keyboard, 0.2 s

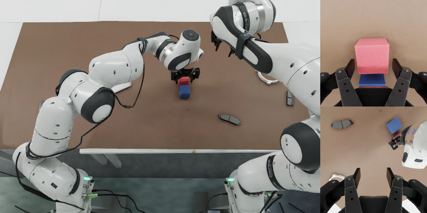R 261 796 632, 0 100 0, -85 0 53, 56. L 116 1060 645, 0 100 -1, 100 0 7, 75. Camera 1092, -1 90 43, 100 1 0

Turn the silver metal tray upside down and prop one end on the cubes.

L> a2 r18 w1 x1
